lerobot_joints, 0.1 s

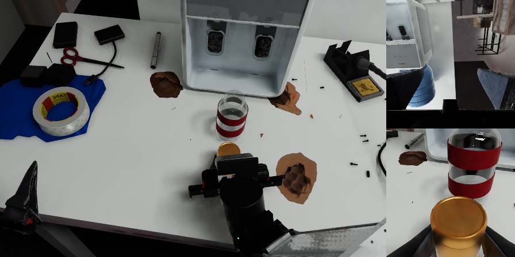R joints 43 123 49 51 26 9, 406 -11 32, 90 28 -34, 30 -95 1, 44. L joints 2 4 5 0 1 5, 244 303 200, 100 -3 0, 3 100 6, 88. Camera 70 -3 611, 56 11 -82, 19 -98 0
{"right_j1.pos": 43.2, "right_j2.pos": 122.8, "right_j3.pos": 49.3, "right_j4.pos": 51.0, "right_j5.pos": 25.7, "right_j6.pos": 9.1, "right_grip.pos": 50, "left_j1.pos": 2.3, "left_j2.pos": 3.6, "left_j3.pos": 4.6, "left_j4.pos": 0.5, "left_j5.pos": 1.4, "left_j6.pos": 4.9, "left_grip.pos": 100}

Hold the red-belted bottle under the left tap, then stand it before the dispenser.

{"right_j1.pos": 42.2, "right_j2.pos": 122.8, "right_j3.pos": 51.4, "right_j4.pos": 49.7, "right_j5.pos": 24.8, "right_j6.pos": 8.6, "right_grip.pos": 40, "left_j1.pos": 2.3, "left_j2.pos": 3.6, "left_j3.pos": 4.6, "left_j4.pos": 0.5, "left_j5.pos": 1.4, "left_j6.pos": 4.9, "left_grip.pos": 100}
